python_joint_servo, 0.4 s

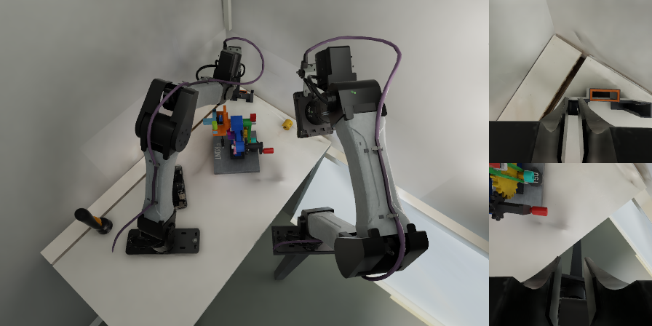R joints 6 61 76 -74 -5 -2, 207 -170 242, 50 14 -86, 18 -98 -6, 25. L joints -23 122 81 1 -12 -10, 515 16 51, 78 -11 -62, -14 -99 0, 10. Camera -192 -8 837, 47 -2 -88, -2 -100 1
right.servo_j([0.107, 1.068, 1.325, -1.289, -0.086, -0.031])
right.gripper.move(0.025)
left.servo_j([-0.405, 2.125, 1.417, 0.022, -0.207, -0.170])
left.gripper.move(0.010)

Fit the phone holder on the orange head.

left.servo_j([-0.405, 2.070, 1.476, -0.095, -0.207, -0.170])
left.gripper.move(0.000)
